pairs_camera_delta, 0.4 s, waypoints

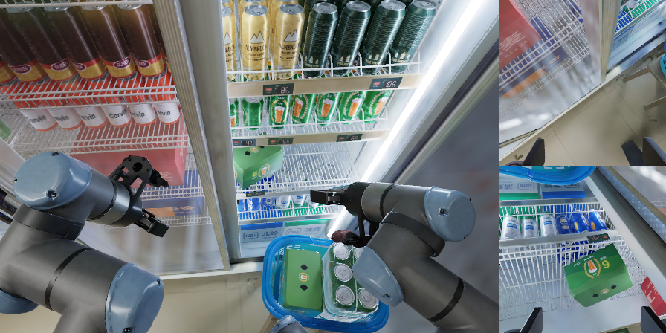R 198 70 673, -31 0 95, -95 -2 -31, 88. L -242 123 621, 4 35 94, 86 47 -22, 87. Camera 890, 0 -60 -80

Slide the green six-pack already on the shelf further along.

R: position x=-53 y=-8 z=+136 rotation rx=+5.6 ry=-10.0 rz=+2.0 | L: position x=+15 y=+12 z=-2 rotation rx=-4.6 ry=+9.0 rz=+16.7
